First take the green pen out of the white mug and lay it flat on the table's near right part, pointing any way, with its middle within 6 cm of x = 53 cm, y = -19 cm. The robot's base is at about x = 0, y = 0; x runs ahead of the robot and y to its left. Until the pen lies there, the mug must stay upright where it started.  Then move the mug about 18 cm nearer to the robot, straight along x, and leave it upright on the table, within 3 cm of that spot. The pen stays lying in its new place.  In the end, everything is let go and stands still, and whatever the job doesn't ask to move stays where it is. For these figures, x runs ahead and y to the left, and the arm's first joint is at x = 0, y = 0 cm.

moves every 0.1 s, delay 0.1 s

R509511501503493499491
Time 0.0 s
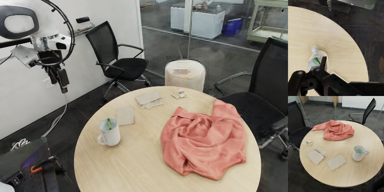C537 R410595395487599497429493570088e348490308

R517521502506486497491
R525531503509481496484
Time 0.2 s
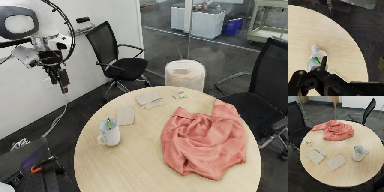C537 R411596396488599498427493568082e349490308

R529536502510478496491
R530537502511477496484
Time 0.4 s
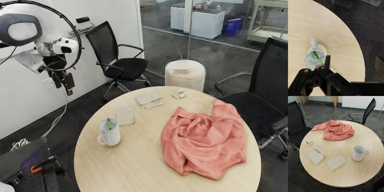C537 R415601396491600501421492560073e350490309

R529536503511476496491
R528535505511476496484
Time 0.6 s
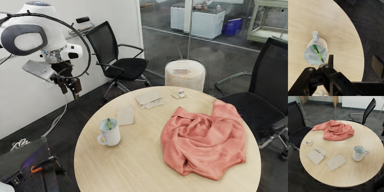C537 R420606396493600505414491550064e353490311

R527535506512476496491
R527535507512476496484
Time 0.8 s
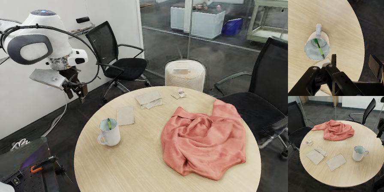C537 R424612396494599510408491539055e357489313

R528536507512476496492
R529537507511476495485
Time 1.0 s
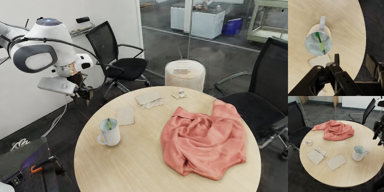C537 R428617397495599515404491527046e361490316

R531538507511476495492
R531538507511477495481
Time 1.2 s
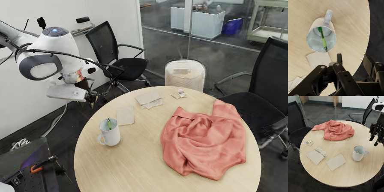C537 R432622398495598520402492515038e366490319

R530535507510479495488
R529529508508482496491
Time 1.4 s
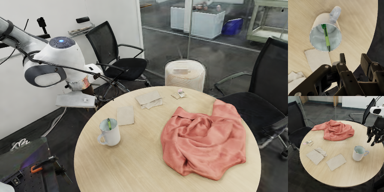C537 R435628398494597525400493504027e370491323

R526524509506485496500
R523519510505488496500
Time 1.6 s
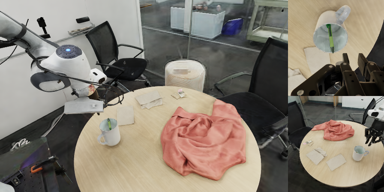C537 R438632398493596528400494495023e374492327

R521515509505490497500
R518512507504492497500
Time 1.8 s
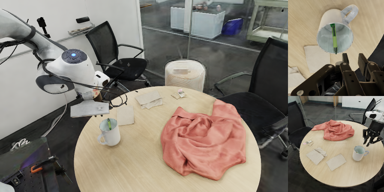C537 R441635399493595529401496489023e377493330

R517509505504494497500
R516508504504495498500
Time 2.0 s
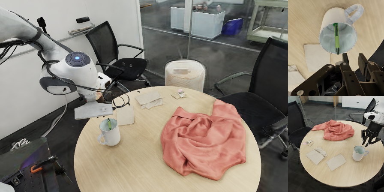C537 R442637399492595530401497485023e379494332

R515507504503495498500
R515507504503496498500
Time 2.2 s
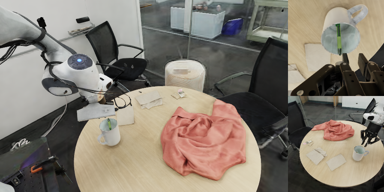C537 R443639400492595531402497483023e381495334

R514506504503496498500
R511504504503497498500
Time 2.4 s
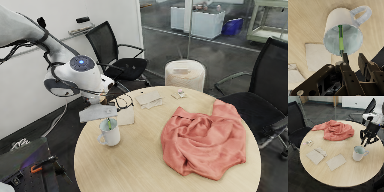C537 R444640400492594532402498481023e382496334

R509502504502498499500
R508500504
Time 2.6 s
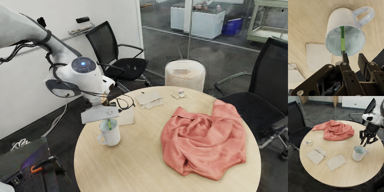C537 R445641400492594532402499480023e383496335

R507499504
R506498504
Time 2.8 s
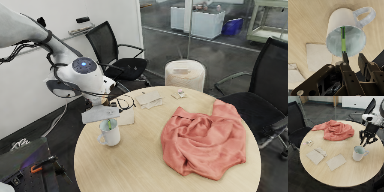C537 R446641400492594532402499480023e383496335

R505498503
R504499503
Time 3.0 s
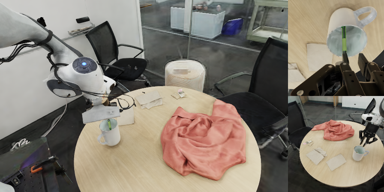C537 R446641400492594533402499479023e383496336

R503500502
hold
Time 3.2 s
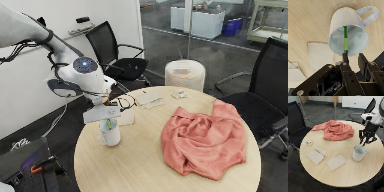C537 R447640400493594533402500479023e383496336

hold
hold
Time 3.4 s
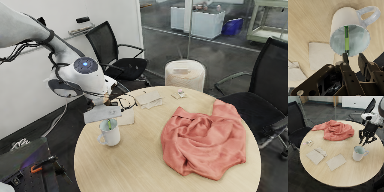C537 R447641400493594533402500479023e384497336

hold
hold
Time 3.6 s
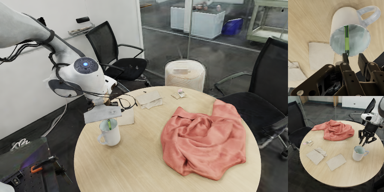C537 R447641401493594533402500479023e384497336

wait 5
R498513504
R498528507
R498533508
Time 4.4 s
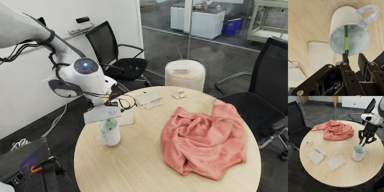C537 R447641401492594534402499479023e384497337

R502538508
R504537508
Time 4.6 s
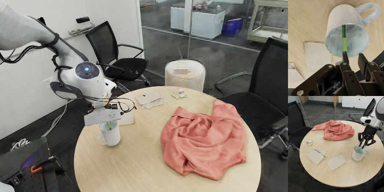C537 R445646402490593535402498479023e387499339

R506533509499501497500
R506525506499501497500
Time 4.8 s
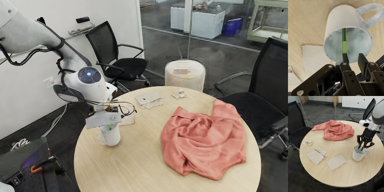C537 R444651404490593535402497479023e390501342

R507520505499501497500
R507516504499500497500
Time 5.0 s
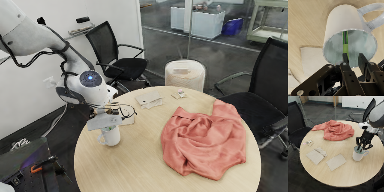C537 R444654405490593535402497479023e392503345

R506514503499500497500
R506513503499500497500
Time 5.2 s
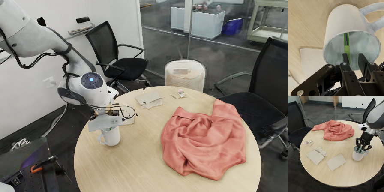C537 R444656406490593535402497479023e393505346

R505513502498501497500
R505513502498501497500
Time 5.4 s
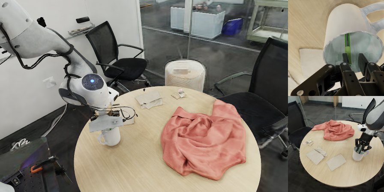C537 R444658407490593535402497479023e394506347

R505513501498501497500
R505511501499500497500
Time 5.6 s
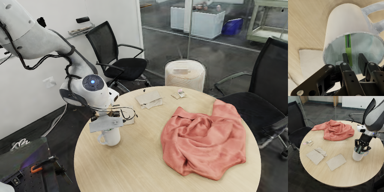C537 R444659407490593535402497479023e395507348

R505508499499500497500
R506505498499500497500
